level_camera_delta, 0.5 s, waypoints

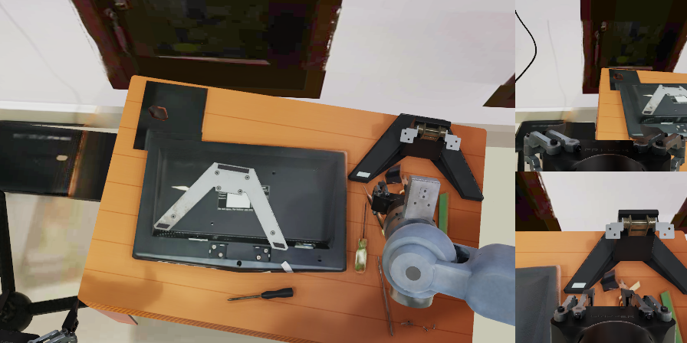R 238 1078 305, 9 82 57, 99 1 -16, 38. L -312 947 103, 13 59 80, 99 -4 -13, 103. Camera 1135, 0 96 29, 100 0 0

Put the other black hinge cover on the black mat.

R505507501500500499501
